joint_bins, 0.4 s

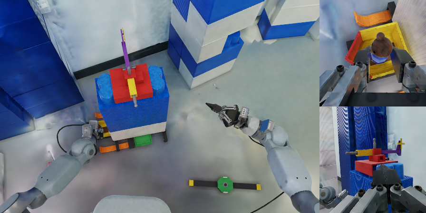R joints -23 19 -30 81 90 31 -67, 497 -229 581, 34 91 24, 93 -36 6, 0. L joints 48 -47 14 -85 -68 25 -29, 536 275 121, 62 -1 -79, -1 -100 1, 26. Camera 52 -42 1570, 40 0 -92, 4 -100 2

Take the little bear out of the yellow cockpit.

128 128 128 128 128 128 128 0 159 157 116 92 118 110 122 30
